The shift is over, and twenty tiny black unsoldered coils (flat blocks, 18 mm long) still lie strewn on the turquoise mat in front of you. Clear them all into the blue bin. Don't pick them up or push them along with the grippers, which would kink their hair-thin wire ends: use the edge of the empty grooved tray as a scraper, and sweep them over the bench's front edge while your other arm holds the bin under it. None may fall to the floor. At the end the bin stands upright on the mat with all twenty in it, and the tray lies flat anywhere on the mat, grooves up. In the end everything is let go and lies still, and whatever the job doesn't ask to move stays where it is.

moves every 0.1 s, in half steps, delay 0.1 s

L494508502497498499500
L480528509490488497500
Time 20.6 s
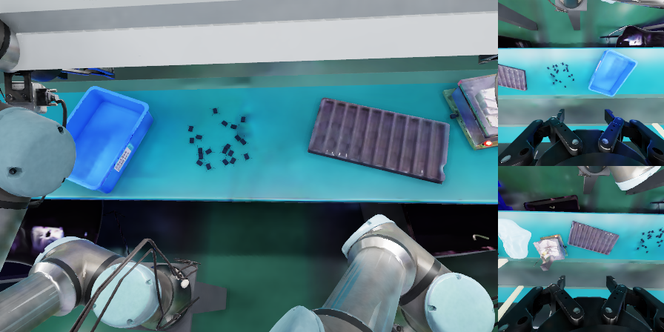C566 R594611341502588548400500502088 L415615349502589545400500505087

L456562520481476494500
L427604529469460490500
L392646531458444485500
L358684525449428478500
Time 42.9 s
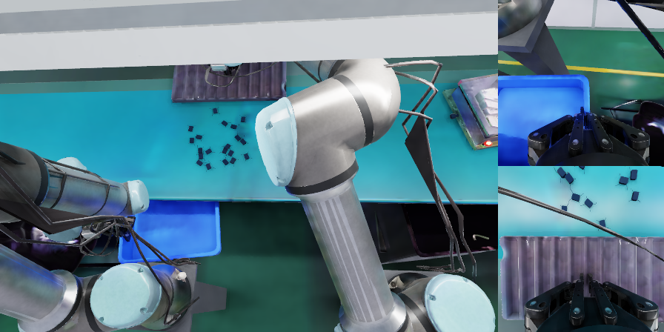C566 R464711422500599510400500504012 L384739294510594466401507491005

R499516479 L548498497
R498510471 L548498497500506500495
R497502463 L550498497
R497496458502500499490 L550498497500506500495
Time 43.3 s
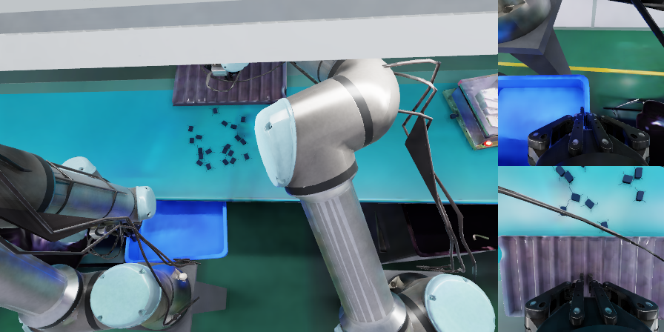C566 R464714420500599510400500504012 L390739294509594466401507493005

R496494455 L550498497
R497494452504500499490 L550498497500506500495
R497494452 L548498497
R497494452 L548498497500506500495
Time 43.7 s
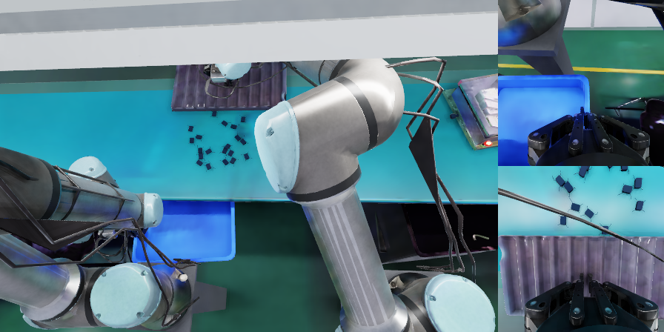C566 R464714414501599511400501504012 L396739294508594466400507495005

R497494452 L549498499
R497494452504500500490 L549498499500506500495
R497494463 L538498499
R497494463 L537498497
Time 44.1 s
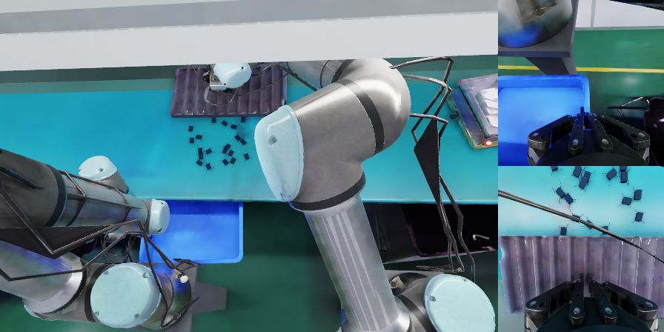C566 R463714408501599511400501504012 L401739294507594465400507498005

R497494463 L539498496500504500495
R497494458 L542498497
R497494456 L546498498500506500495
R497494452 L548498497
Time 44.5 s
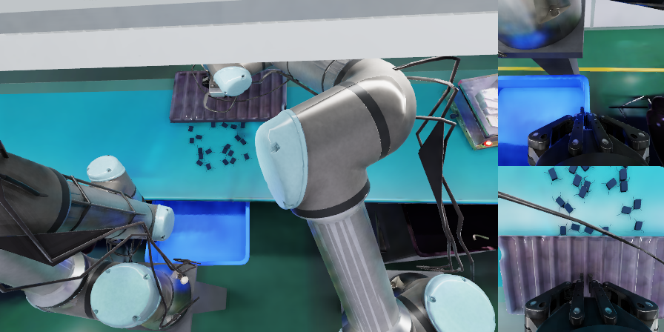C566 R463714404501599512400501504012 L406739294507594465400507499005

R497494452 L548498497
R497494452503500501490 L548498497502506499495
R497494452 L548498497
R497494463 L537498497
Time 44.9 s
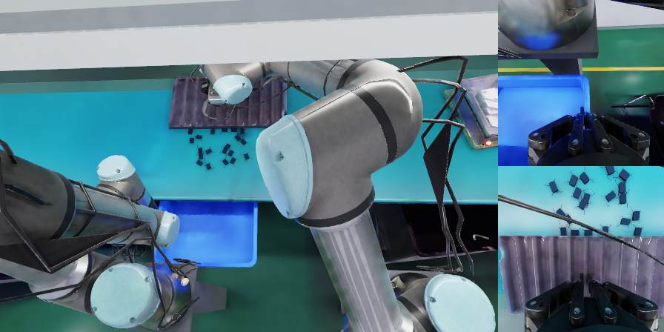C566 R463714398501599513400501504012 L412738293506594465400507502005

R497494463 L533498498
R497494463504500500490 L531498497500504500495
R498494471 L525498497
R498494467 L516498498
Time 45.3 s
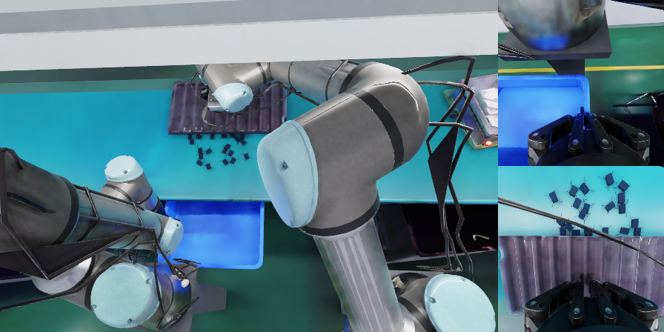C566 R463714393501599513400500504012 L416738293506594466400507503005

R498496465 L510498498
R497496458 L506500500
R496496455
R497496452
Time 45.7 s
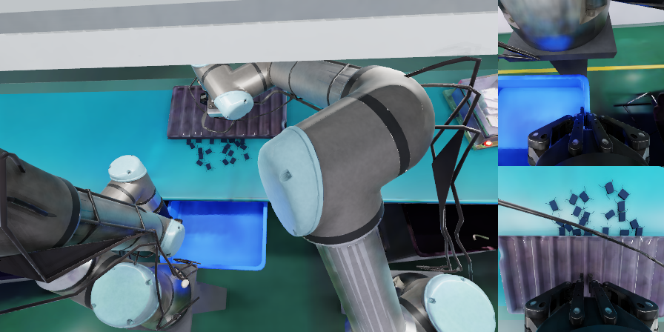C566 R463714389501599514400500504012 L418738293505594466400507504005

R497494452
R497494452503500501490
R497494452
R497494463
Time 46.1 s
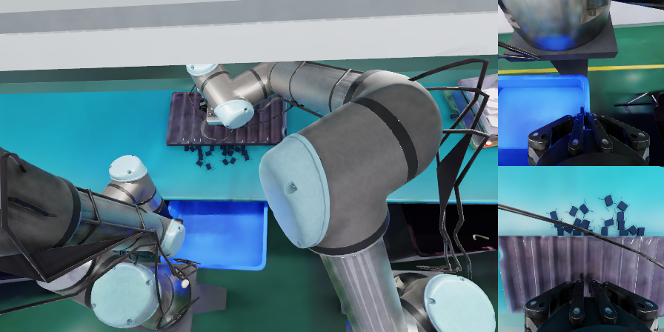C566 R462714383501599515400500504012 L418738293505594466400507504005

R497496463
R497496463504500499490
R497496458
R498496454
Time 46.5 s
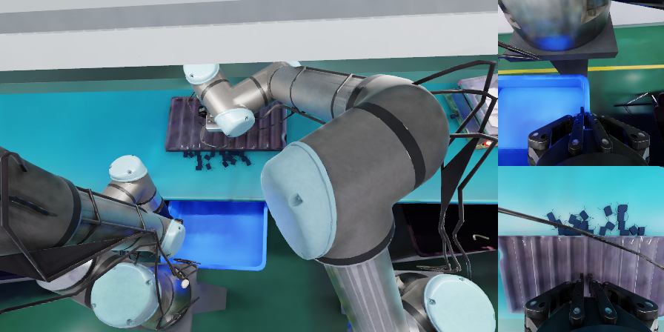C566 R462713378501599516400500504012 L418738293505594465400507504005

R497494452
R497494452
R497494452503500501490
R497496452
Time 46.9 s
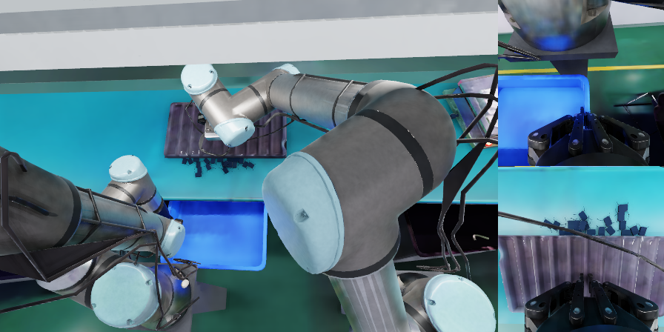C566 R462713372502599516400501504012 L418738293505594465400507504005

R497496452
R497496450
R497496450503500501490
R497496450
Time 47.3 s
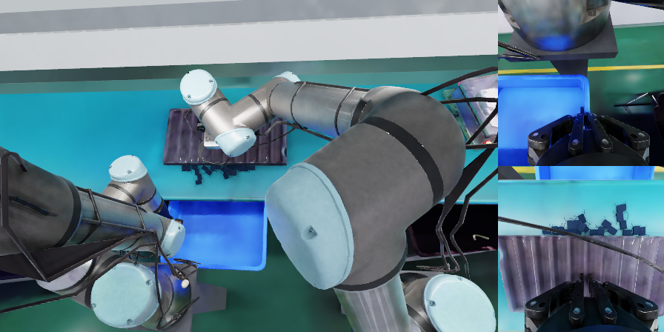C566 R462713367501599517400501504012 L418738293505594465400507504005

R497496450
R497496452504500500490
R497496452
R497496452
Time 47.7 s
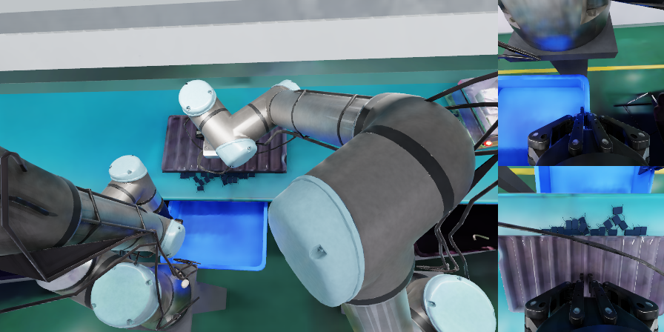C566 R461713360501598518400500504012 L418738293505594465400507504005

R497496463
R497496463
R498496460
R497496458
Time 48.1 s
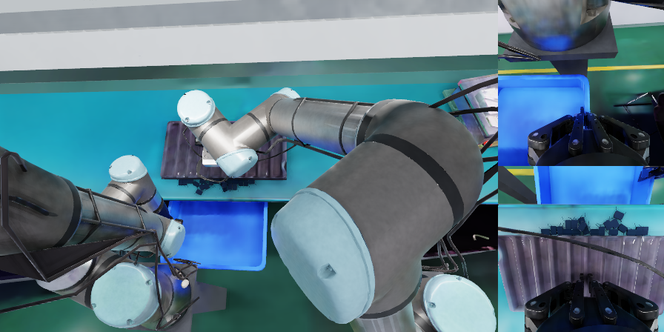C566 R461713355501598519400500504012 L418738293505594465400507504005

R497496456503500501490
R497496458
R498496460
R497496463
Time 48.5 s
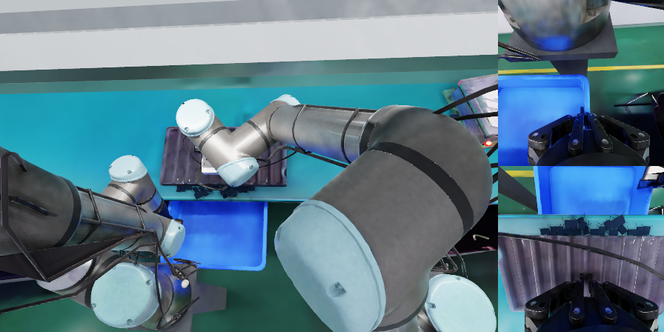C566 R461713350501598519400500504012 L418738293505594465400507504005

R498496467
R498496471
R499496473502500499490
R497496475
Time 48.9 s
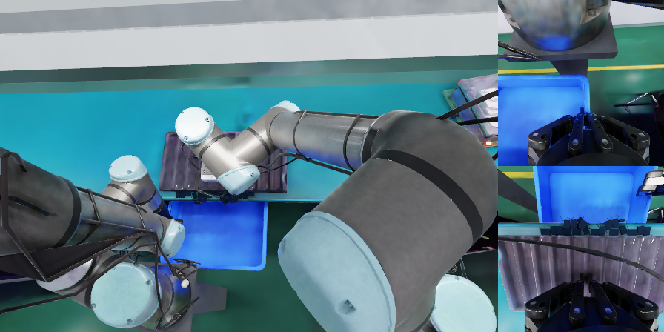C566 R461713346501598520400500504012 L418738293505594465400507504005

R499496479
R498496482
R498496484
R499496485
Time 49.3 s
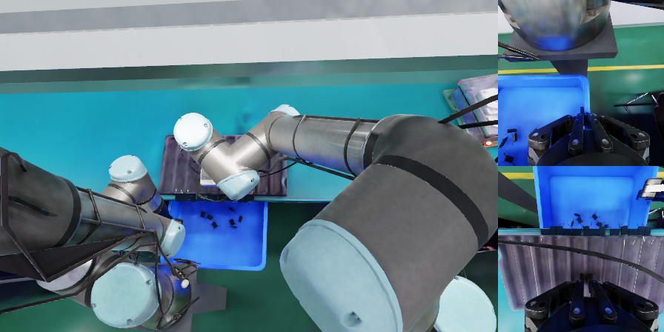C566 R461713343501598520400501504012 L418738293505594465400507504005

R499496485
R500496487
R498496488
R498496490
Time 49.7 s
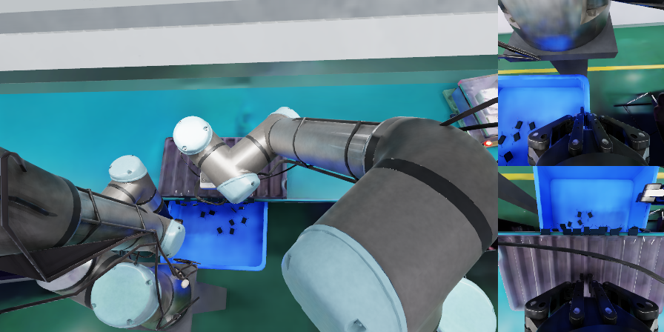C566 R461713342502598520400501504012 L418738293505594465400507504005

R498496490503500501490
R499496492
R499496492
R498496494
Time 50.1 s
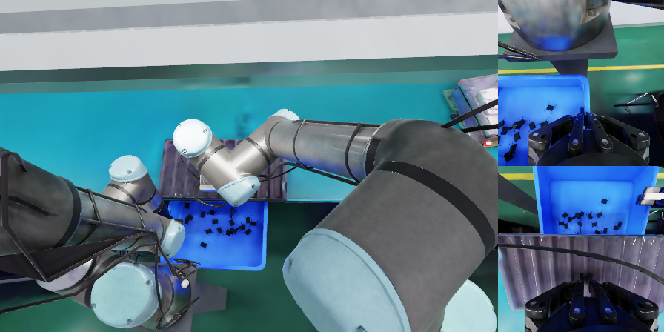C566 R461713340501598520400501504012 L418738293505594465400507504005

R498496494
R498496494
R499496492
R499496492
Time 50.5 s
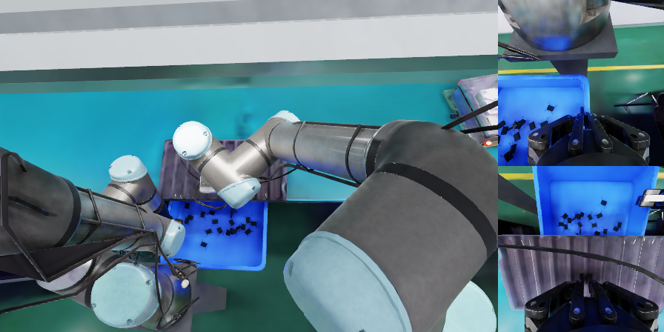C566 R461713340501598521400500504012 L418738293505594465400507504005

R499496492
R499496492
R498496494
R499496496
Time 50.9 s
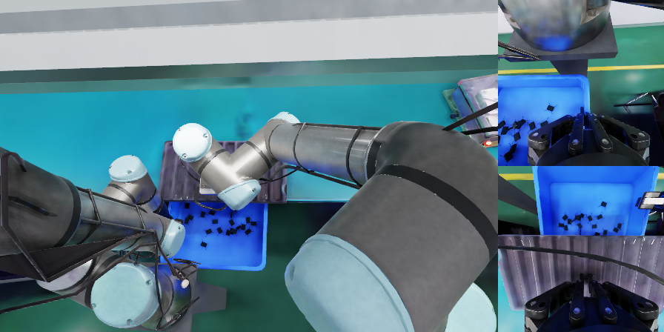C566 R461713338501598521400500504012 L418738293505594465400507504005

R499496498
R499496498
R499496498
R500496500
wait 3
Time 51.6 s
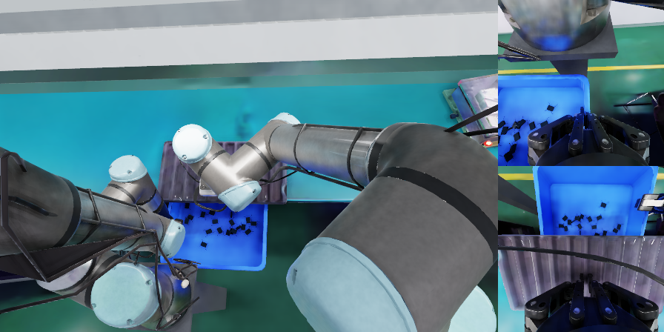C566 R461713338501598521400500504012 L418738293505594465400507504005

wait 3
R501500508 L492500501
R499498515 L483500500500498500495
R501498527 L470500500
R500498536 L462500501500496500495
R502500540 L456500501
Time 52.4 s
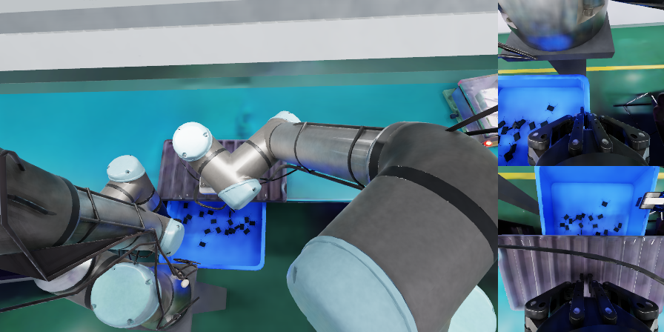C566 R461712340501598521400500504012 L416738293505594466400507504005

R501500544 L454502502500494500495
R501500544 L451502501
R502500546 L451502501500494500495
R501504542 L451502499498494501495
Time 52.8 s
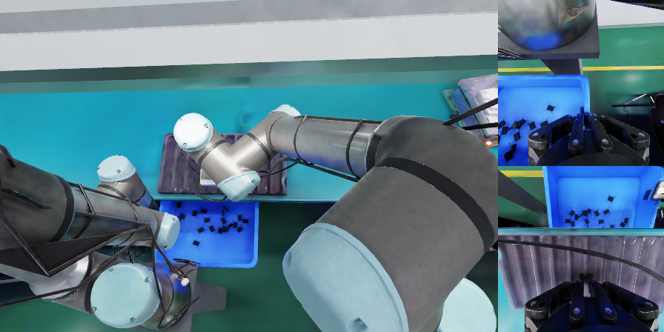C566 R461712345501598521400500504012 L411738294506594466400507502005

R502506540 L451502499
R501510532 L451502499498494501495
R501514527 L449502500
R501512519500500500514 L449502500500494500495
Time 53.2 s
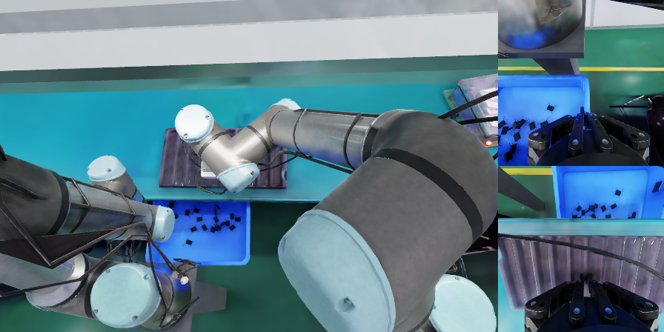C566 R461712349501598521400500504012 L405738294507594466400507499005

R500510513500500500513 L449502500
R500506506500500500513 L449502500500494500495
R500504504500500500513 L449502500
R499502503500500500508 L451502499498494501495
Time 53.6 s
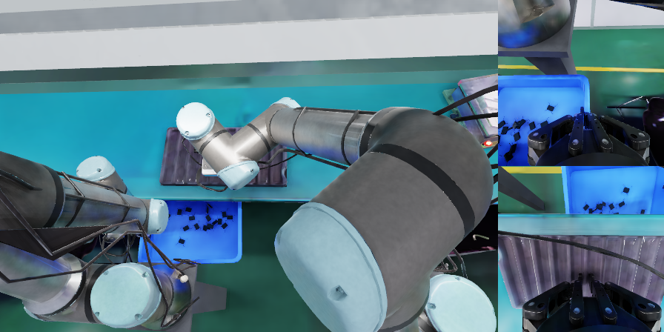C566 R461713351501598521400500504022 L399739294508594466400507497005

L451502499
R499494498 L451502499498494501495
R499484498 L451502499
R500474496497500499500 L451504499500494500495
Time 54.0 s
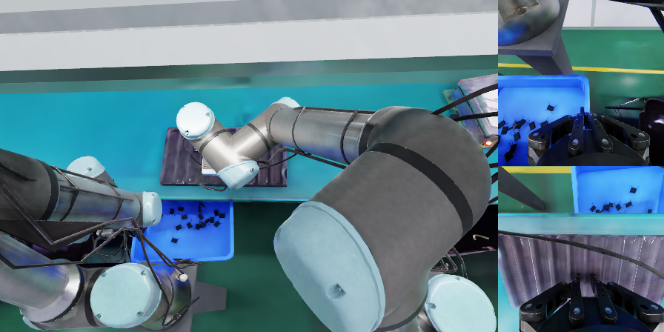C566 R461714351501598521400500504025 L393739294508594466400507495005

R501462497 L451504499
R500458500492500501540 L451504501500494500495
R501458502490500502540 L453502500
R499466503490500502540 L463502499
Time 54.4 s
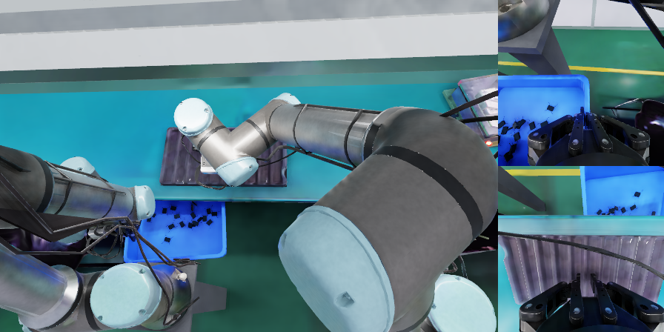C566 R461710351501598520400501504025 L387739295509594467401507492005

R499466503490500502540 L468502499
R500466504489500500540 L470502498500496500495
R499472503489500500533 L476502498
R501472504489500500522 L482500498
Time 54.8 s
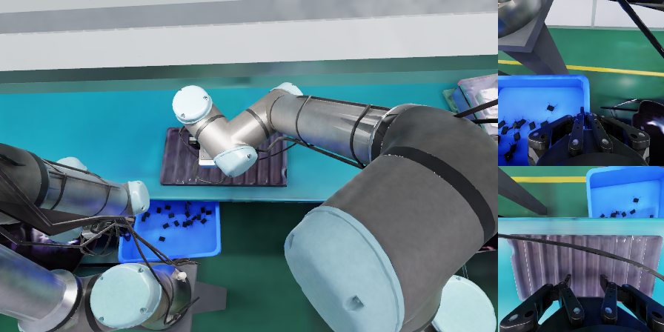C566 R461707352501599515400500504066 L383739295510594467401507491005

R501472504490500502523 L489500498
R501472504490500502512 L495500498
R501472504490500502500
R499474503492500501500
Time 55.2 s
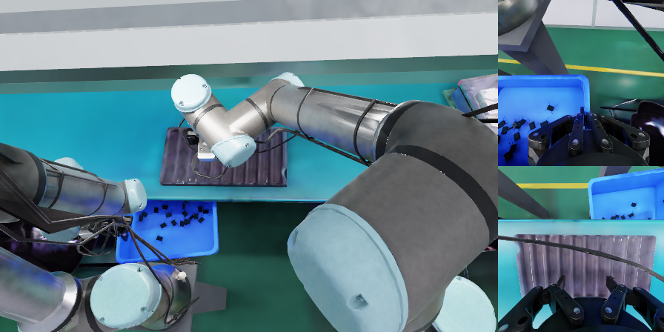C566 R461704352501599511400500504088 L382739295510594467401507490005

R499476503492500501500
R499478503492500501500
R501480502494500500500
R501482502
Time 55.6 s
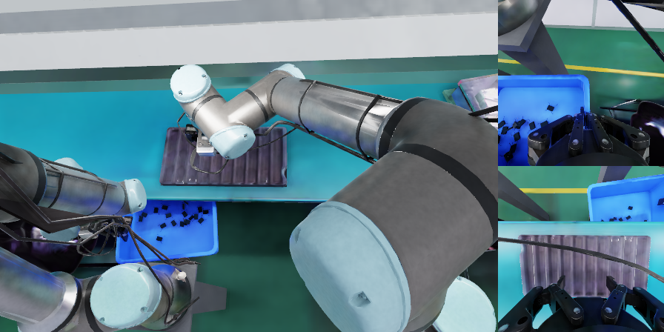C566 R461701353501600507400500504088 L381739295510594467401507490005

R501482502496500500500
R500484500
R500484500496500500500
R500486500
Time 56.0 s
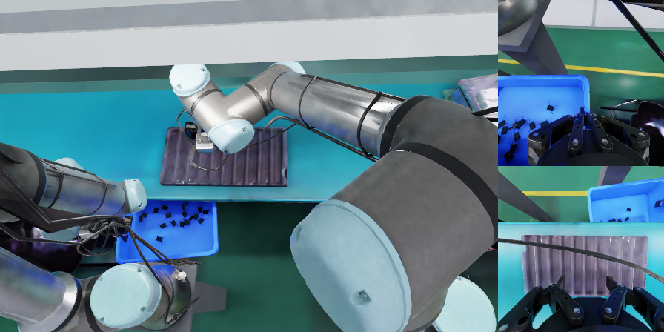C566 R461700353501600505400501504088 L381739295510594467401507490005

R500486500496500501500
R500486500
R500488500496500501500
R500488500
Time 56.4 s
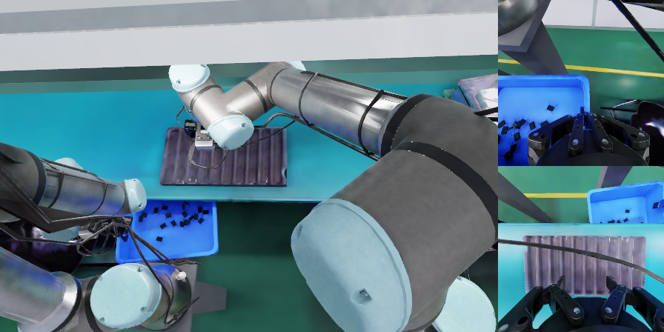C566 R461699353501600504400501504088 L381739295510594467401507490005

R500488500496500501500
R501488502
R501488502496500500500
R501486502
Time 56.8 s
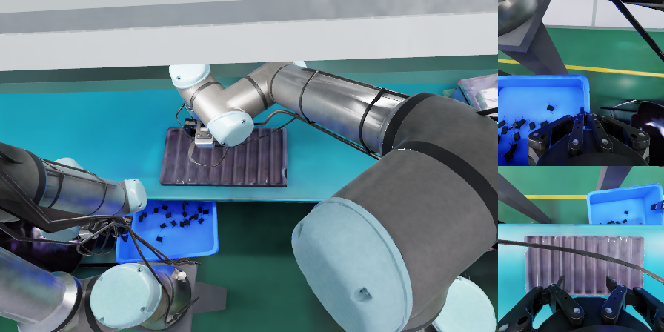C566 R461698353500600502400500504088 L381739295510594467401507490005

R500486500
R500490500496500500500
R500492500
R500494500
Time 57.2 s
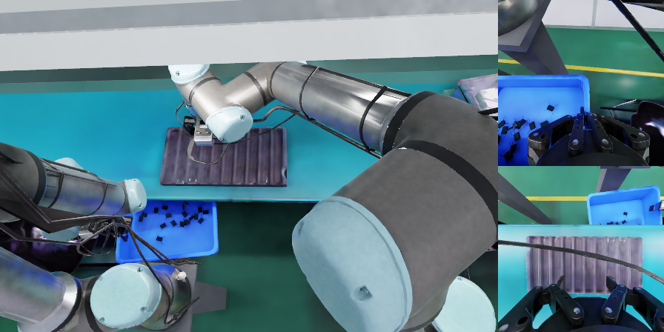C566 R461696354501600501400501504088 L381739295510594467401507490005

hold
hold
hold
hold
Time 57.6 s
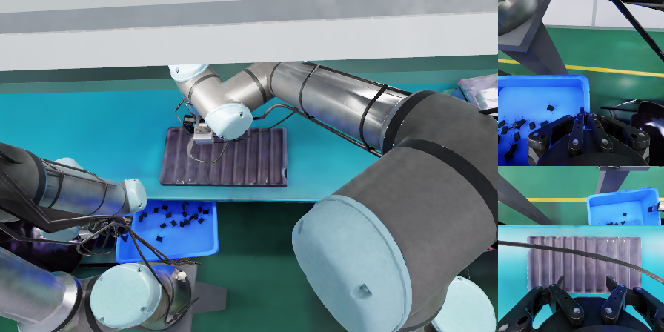C566 R461696354501600500400501504088 L381739295510594467401507490005

hold
L490500502
L467502508500502500495
L429502515502506499495
L384504519503510501495
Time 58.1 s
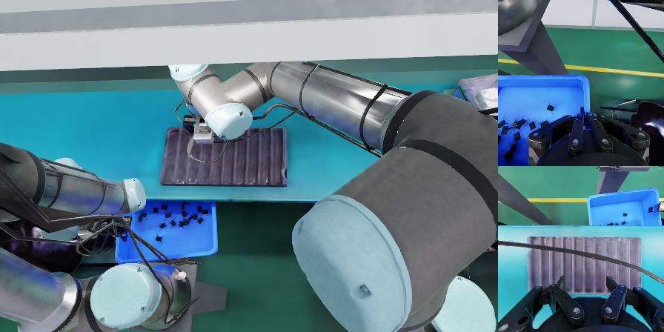C566 R461696354501600499400501504088 L380739295510594467401507490005

L337504515503512501495
L296504500503514501495
L266502477503516501495
L249502449500516500495
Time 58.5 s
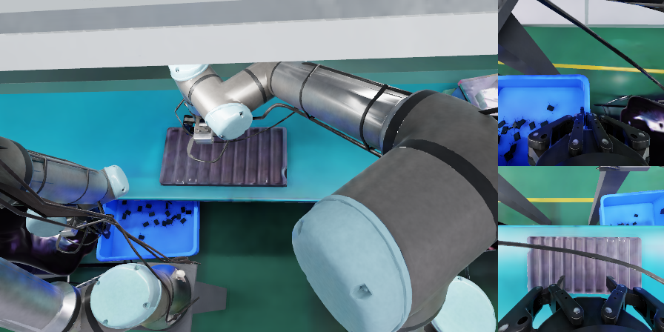C566 R461696354501600500400501504088 L363740297508594468400507495005

L305500450498512501495
L311500431497512499495
L325500419496510500495
L340498414496510500495
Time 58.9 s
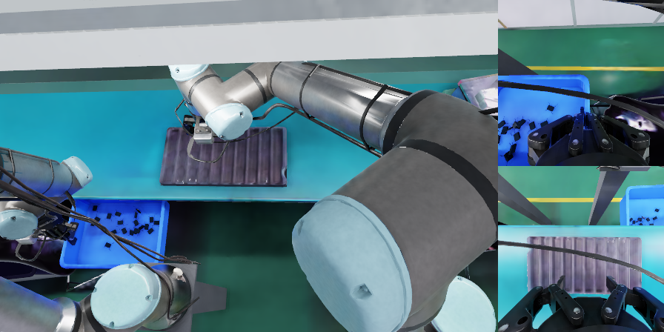C566 R461696354501600500400501504088 L337740291506594468400507500005

L372498423496508500495
L411500443497506499495
L446500464
L472500481
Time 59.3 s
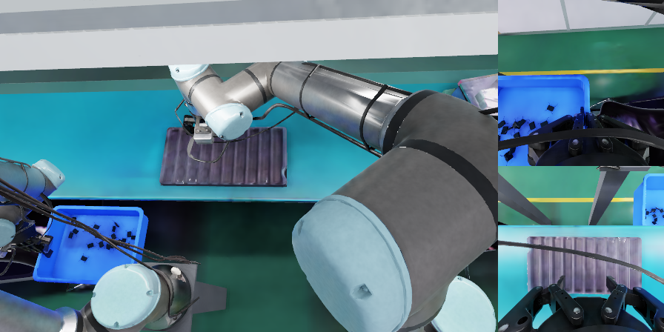C566 R461696354501600500400501504088 L321740283505594466400507504005

L486500490
L494500496
L497500497
hold
